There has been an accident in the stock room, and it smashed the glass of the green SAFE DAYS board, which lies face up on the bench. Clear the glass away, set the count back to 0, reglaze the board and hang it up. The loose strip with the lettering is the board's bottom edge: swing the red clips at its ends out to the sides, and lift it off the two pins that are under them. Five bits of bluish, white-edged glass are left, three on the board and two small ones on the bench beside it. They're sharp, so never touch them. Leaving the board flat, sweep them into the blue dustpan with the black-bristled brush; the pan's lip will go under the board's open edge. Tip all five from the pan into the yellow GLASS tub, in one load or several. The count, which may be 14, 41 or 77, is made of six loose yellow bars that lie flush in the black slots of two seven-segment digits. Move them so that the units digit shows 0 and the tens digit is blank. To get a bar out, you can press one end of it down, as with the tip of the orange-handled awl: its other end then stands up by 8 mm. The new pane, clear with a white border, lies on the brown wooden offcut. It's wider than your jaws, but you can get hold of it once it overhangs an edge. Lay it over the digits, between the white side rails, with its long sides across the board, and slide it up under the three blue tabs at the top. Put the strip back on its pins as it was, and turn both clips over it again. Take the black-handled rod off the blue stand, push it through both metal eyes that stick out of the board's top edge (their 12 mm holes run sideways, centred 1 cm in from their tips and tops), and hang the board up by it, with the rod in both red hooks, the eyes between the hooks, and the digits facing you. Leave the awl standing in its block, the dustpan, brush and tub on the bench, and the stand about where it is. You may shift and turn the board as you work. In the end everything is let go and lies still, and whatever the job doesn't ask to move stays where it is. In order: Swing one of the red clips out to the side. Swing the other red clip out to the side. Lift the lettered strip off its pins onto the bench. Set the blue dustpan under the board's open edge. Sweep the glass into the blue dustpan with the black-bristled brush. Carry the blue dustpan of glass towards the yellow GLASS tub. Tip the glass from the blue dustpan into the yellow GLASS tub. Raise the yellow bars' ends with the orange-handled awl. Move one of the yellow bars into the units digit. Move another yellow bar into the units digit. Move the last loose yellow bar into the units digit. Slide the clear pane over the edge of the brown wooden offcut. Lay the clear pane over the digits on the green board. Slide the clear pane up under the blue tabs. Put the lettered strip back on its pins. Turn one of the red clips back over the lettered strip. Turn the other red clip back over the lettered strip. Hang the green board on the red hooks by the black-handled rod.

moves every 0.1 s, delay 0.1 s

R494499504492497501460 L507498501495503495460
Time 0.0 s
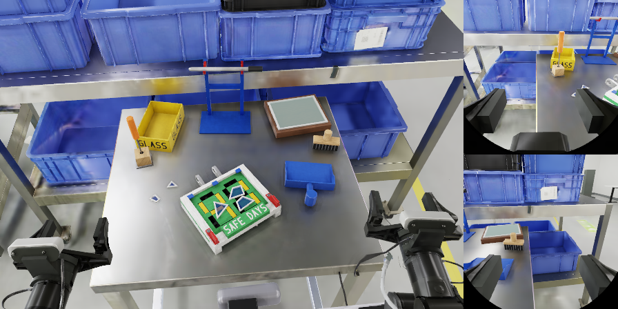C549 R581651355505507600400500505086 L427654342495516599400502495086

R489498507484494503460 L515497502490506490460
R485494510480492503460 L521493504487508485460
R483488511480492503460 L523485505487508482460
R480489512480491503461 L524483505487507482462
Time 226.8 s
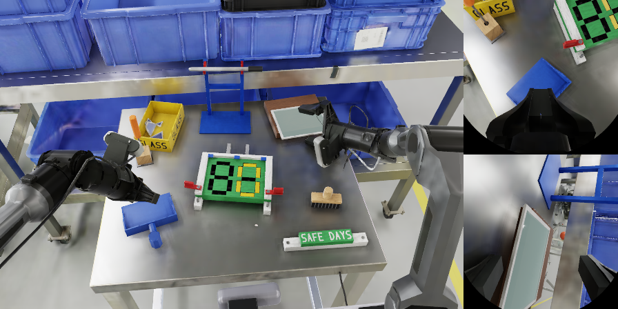C549 R545674428436537567526593473084 L452662365521586546409500542000

R497500508500501500500
R497500508
R498499506
R500499504
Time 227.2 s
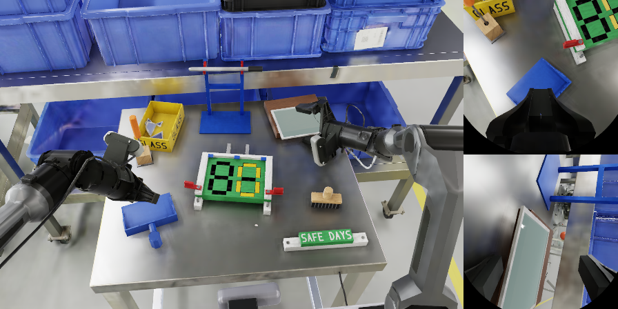C549 R544675430436537567525593473084 L452662365521586546409500542000

R502499503
R503499503
R503499503
R503499503
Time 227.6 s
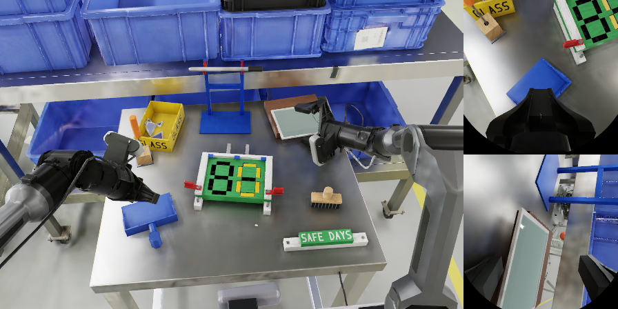C549 R543675430436537567525593473085 L452662365521586546409500542000

R502499502
hold
hold
hold
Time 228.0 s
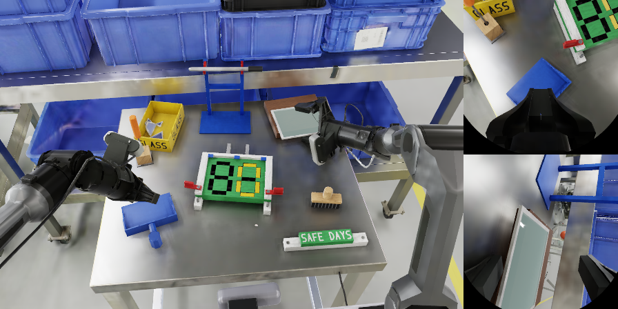C549 R543675431437537568526593473085 L452662365521586546409500542000

R501499500500500500460
R501500500500500500460
R500499500500499500460
R498498499501499500460
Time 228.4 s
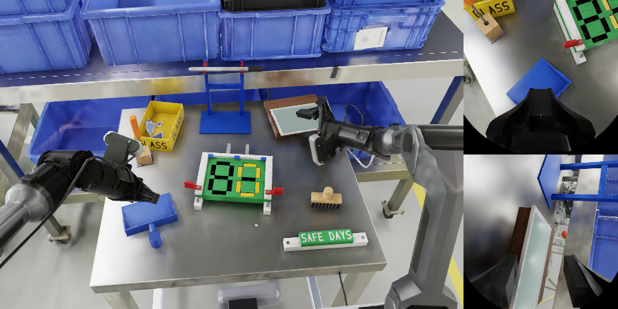C549 R544676431437538568526592472044 L452662365521586546409500542000

R498497500501499500462
R499497500501499500479
R499499500501499500494
R501510497
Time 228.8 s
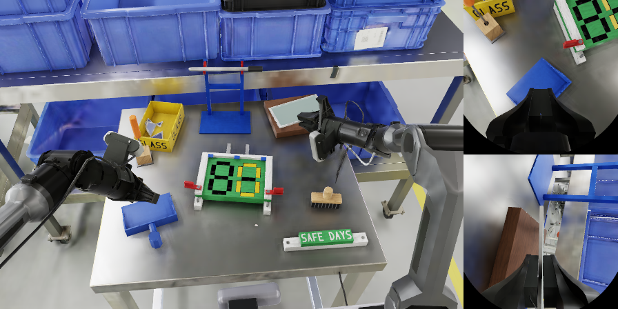C549 R543672432436535568525594475004 L452662365521586546409500542000

R501509497
R501509497
R503497496
R504486495498501498496
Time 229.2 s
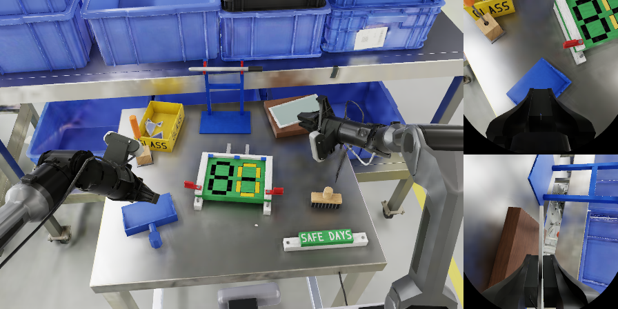C549 R543672432436535568525594475004 L452662365521586546409500542000

R506472494497502498496
R508461495498503499496
R499460489499504501497
R488459483500504504497
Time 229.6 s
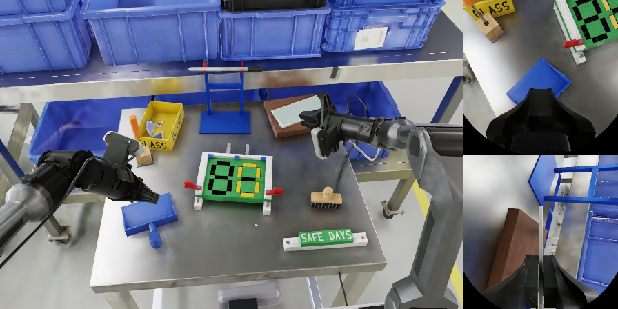C549 R544669429438542567528591470004 L452662365521586546409500542000

R478467477502504506497
R470476474502503508497
R469482473503504508497
R477483482504504507497
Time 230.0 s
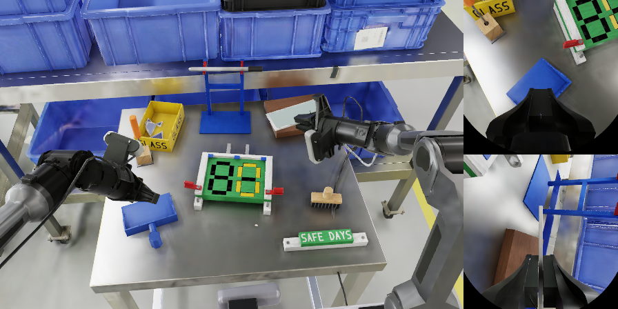C549 R538664419439542567525591465004 L452662365521586546409500542000

R478482483505504506497
R474480481505504506497
R471480477506504507497
R475480482506503507497
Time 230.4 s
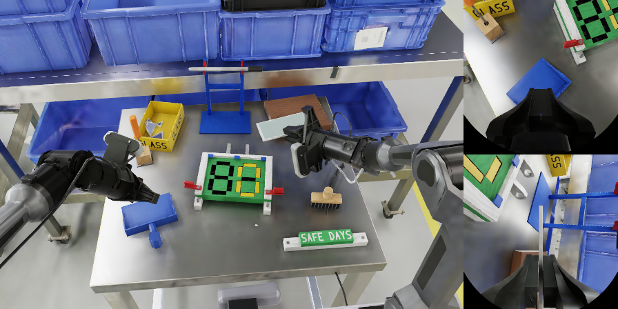C549 R530665410441541569521591463004 L452662365521586546409500542000

R475480482506503507497
R472479481507504507497
R469479477507504507497
R473478483508503506497
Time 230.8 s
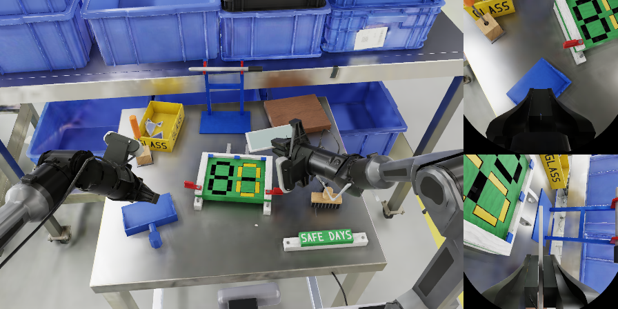C549 R522666400443540572516591462004 L452662365521586546409500542000

R474476484509503507497
R472474482510504507497
R468472478511504508497
R473471484511503508497
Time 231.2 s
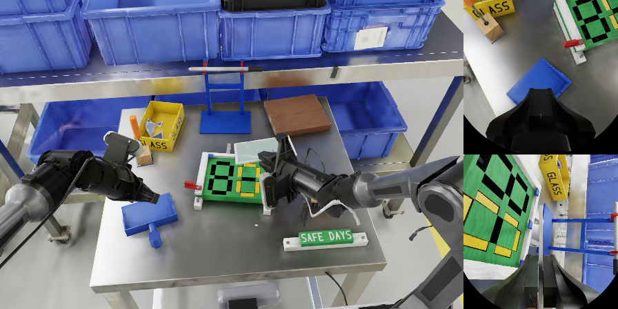C549 R514667391445539574513592462004 L452662365521586546409500542000

R474472485511504507497
R468473482511503507497
R462473477511502507497
R472476484510503506497
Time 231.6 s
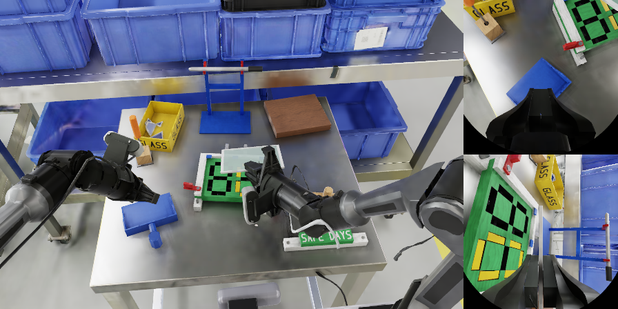C549 R506665382447535577508593464004 L452662365521586546409500542000

R474479485510503506497
R472480485510503507497
R471479485510503508497
R474479488510502507497
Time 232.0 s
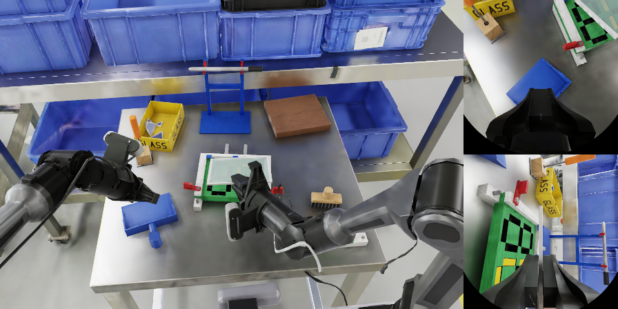C549 R499665374449532580504593465004 L452662365521586546409500542000

R483484494509502506497
R490488499508501505497
R493490502507501505497
R493488503507500505497
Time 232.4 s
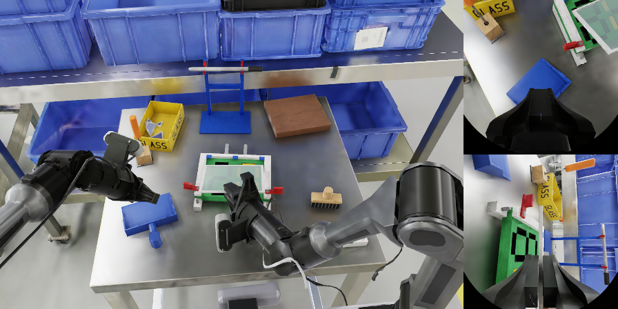C549 R496667370451530582501594465004 L452662365521586546409500542000

R495488504506500505497
R496488504506501506497
R497488505506501506497
R497489506505502507497
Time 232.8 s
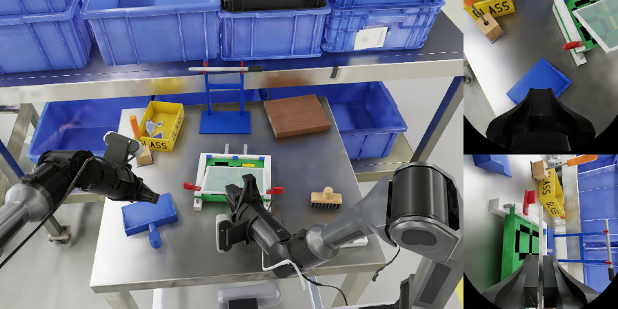C549 R497669371453530583498593464004 L452662365521586546409500542000

R498491506504502506497
R497491505504501505497
R496491504504500505497
R496491504504500504497
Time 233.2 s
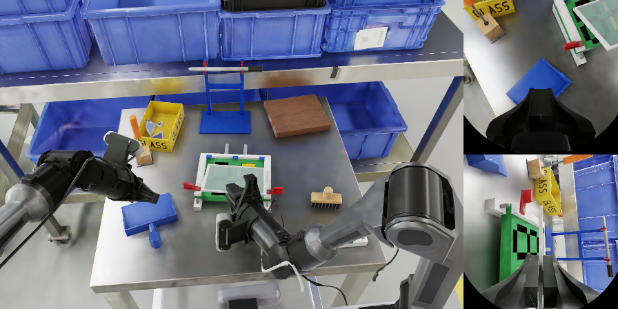C549 R497668371453529584495594465004 L452662365521586546409500542000

R496492503504500504497
R496492503504500504497
R496492503504500504497
R496492502503499503497
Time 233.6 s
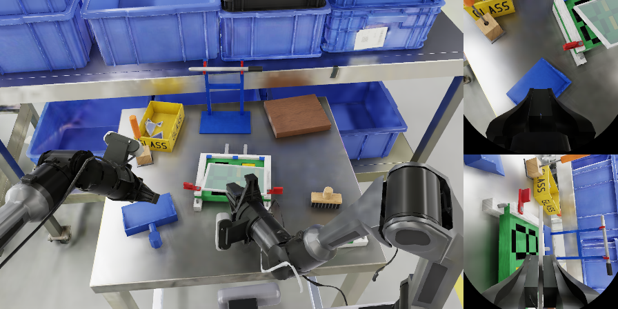C549 R497668371454527584493594466004 L452662365521586546409500542000

R496493501503499502497
R496494501
R496495501
R497495501
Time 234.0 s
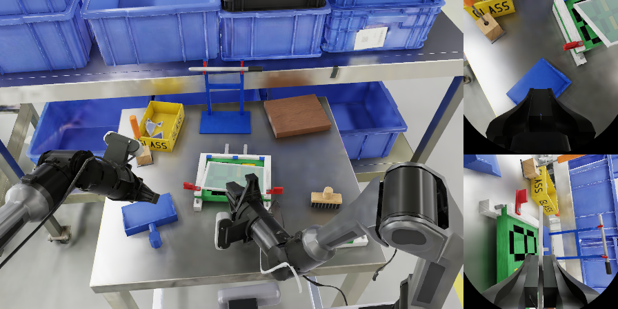C549 R497668372454526585491594467004 L452662365521586546409500542000

R498495501
R499495501
R499496501
R499496501
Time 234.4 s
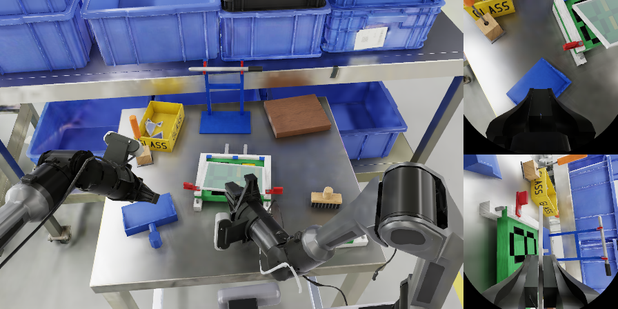C549 R496668372453525585491594467004 L452662365521586546409500542000

R500497501
hold
hold
hold
R501503502
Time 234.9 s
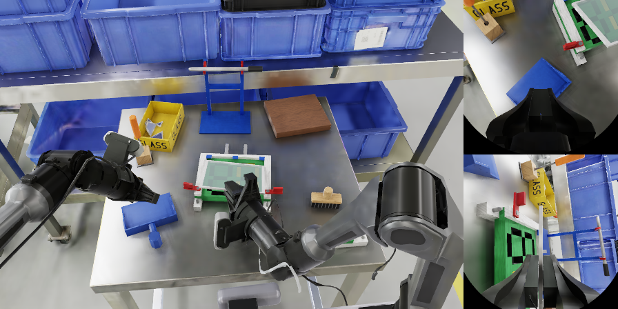C549 R496667372453524585491594468004 L452662365521586546409500542000

R501507504
R500510505
R500512504
R502508502
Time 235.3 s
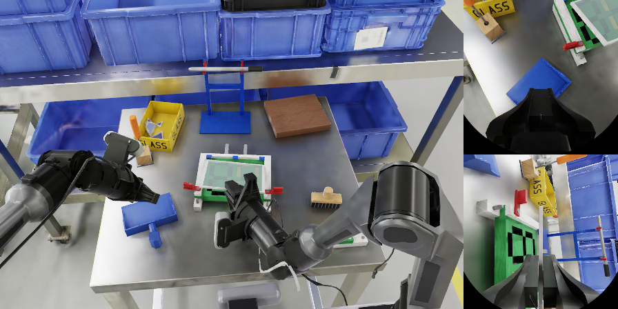C549 R496669373453524585492595469004 L452662365521586546409500542000

R506504500
R508502499499500500497
R510503499
R506504498498501498497
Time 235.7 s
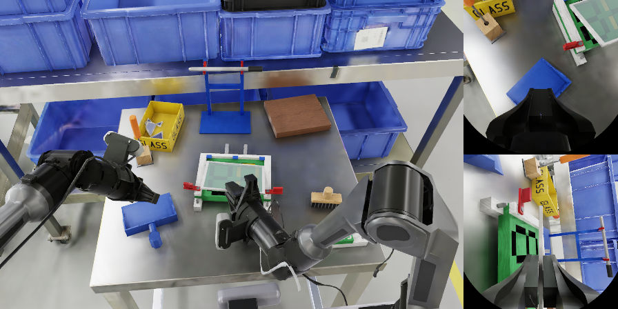C549 R497670373452524584493595469004 L452662365521586546409500542000

R503505498498501497497
R501507498497501496497
R500507498497501497497
R499507498497501497497
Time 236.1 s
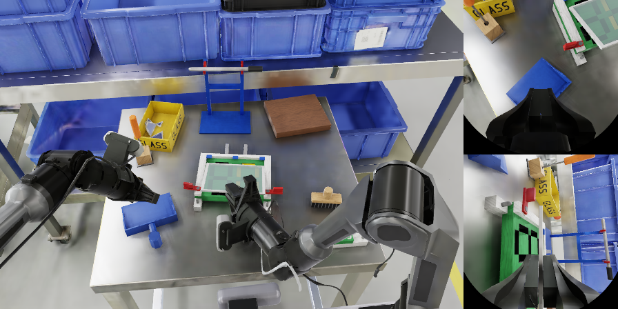C549 R497671373452525584496595469004 L452662365521586546409500542000

R497506498498500497497
R498506498498500497497
R499506498
R500506498
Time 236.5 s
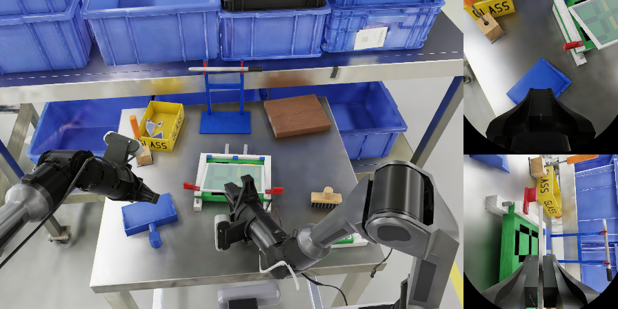C549 R496671373453526584498595469004 L452662365521586546409500542000

R500506498
R499506498
R499505498
R500504498
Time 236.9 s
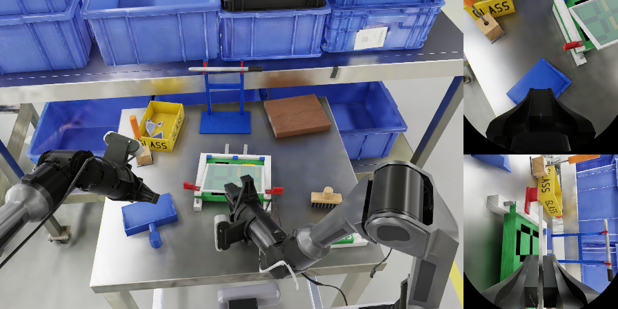C549 R496671373453527584499595468004 L452662365521586546409500542000

R500503498
R500503498
R500503499
R500502499
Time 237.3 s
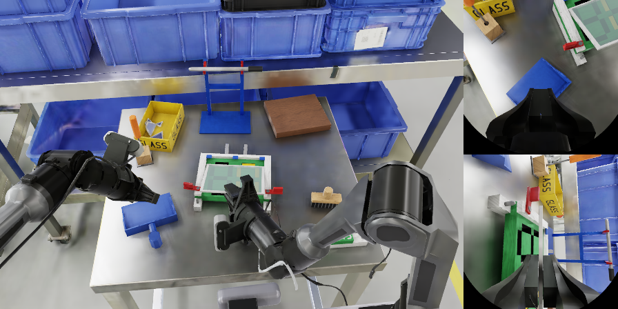C549 R496672373454528584498595468004 L452662365521586546409500542000

R500502499
R500502499
R500502499
R500502499
R500502499
R500502499
R500502499
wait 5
R500501500500500500540
R500501500500500500540
R501500500500500500540
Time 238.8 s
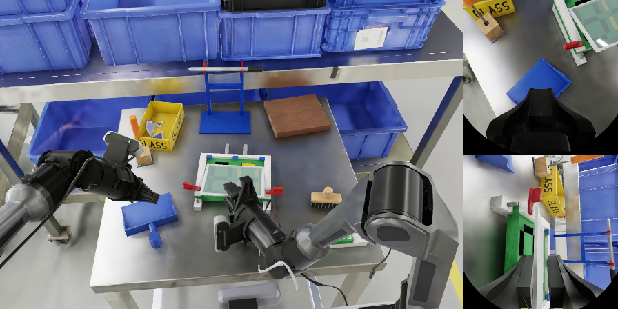C549 R496672373453529584499594467024 L452662365521586546409500542000

R502497502501501501540
R502497502502501501537
R502497502501501501521
R502497502501501501506
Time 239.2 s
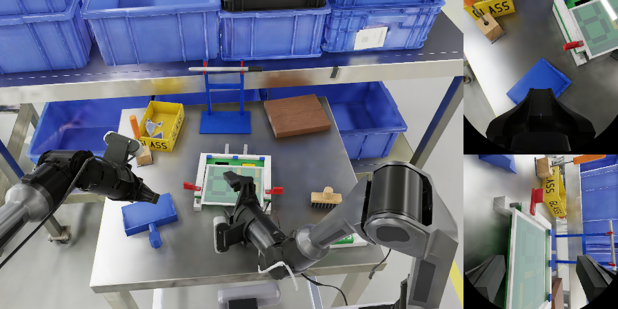C549 R496672373453529584499594467082 L452662365521586546409500542000

hold
hold
hold
R508495496502503501500
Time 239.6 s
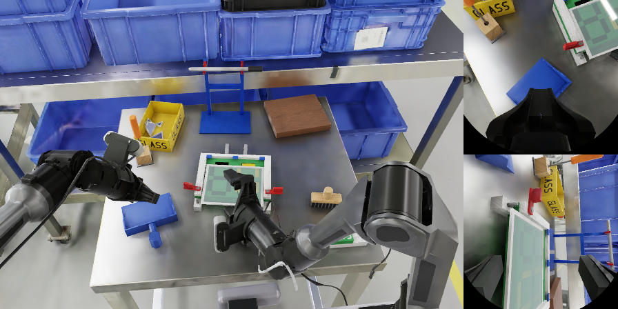C549 R496672373453528584499595467084 L452662365521586546409500542000

R516489491504505502500
R517486485503504502500
R515484482502502501500
R512483484500500499500
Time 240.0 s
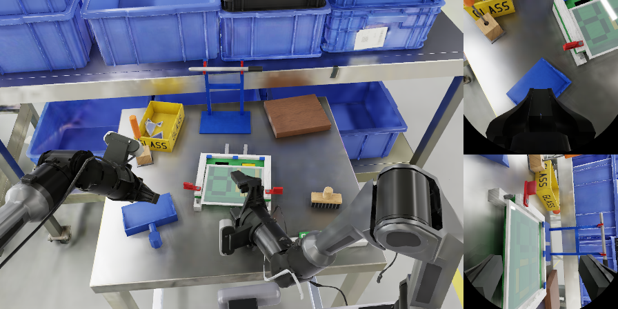C549 R500669370456525586496595470085 L452662365521586546409500542000

R511482486499499498500
R504491500492498500460
R497503511485497501460
R494511516480496502474
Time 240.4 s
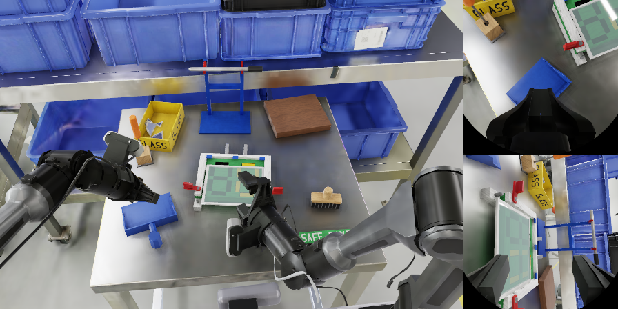C549 R504664367456528585494594467060 L452662365521586546409500542000

R493511516479494503493
R497510513478492502500
R501508511477492502500
R507507506477492501500 L511501500502501500500
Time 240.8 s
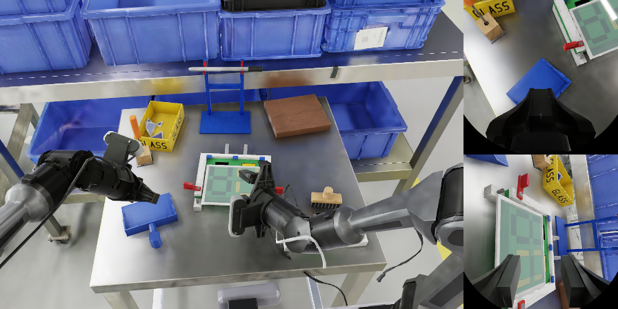C549 R504667373453546576493583445044 L452662365521586546409500542000

R512507502476492501500 L523501499504501499500
R515506497478493500500 L533502497505501499500
R516506492480493499500 L538505494505500499500
R516506490482494499500 L540507493504500499500
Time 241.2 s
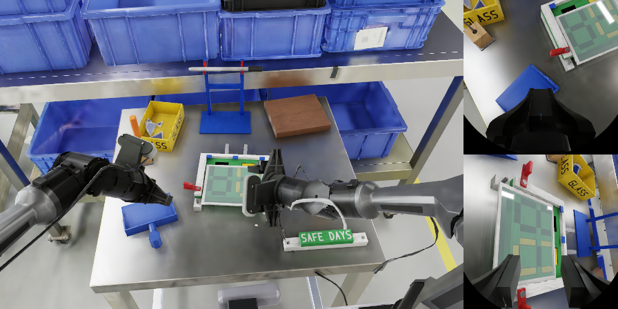C549 R511668376449562559495567426044 L462662364523584549410499544000

R510504490486494499500 L527506496503500499500
R511504487486495499500 L527504496503500499500
R515505485484496499500 L531502495504501499500
R519506483482497498500 L538501494505501498500
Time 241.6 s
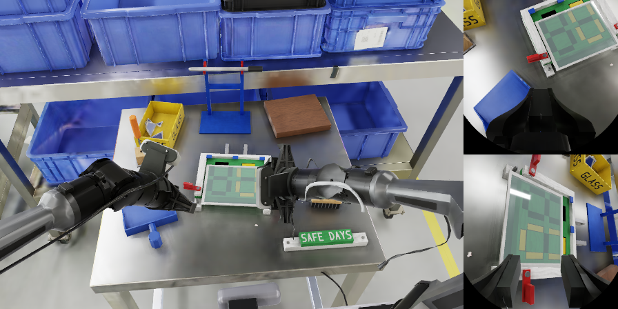C549 R515669374449569551499559419044 L471663362524583550410499544000

R514505484484497499500 L531499498505501498500
R516505480483497499500 L533498498505500498500
R519506476482497499500 L536497497506501499500
R522506473480497499500 L541498495506501499500
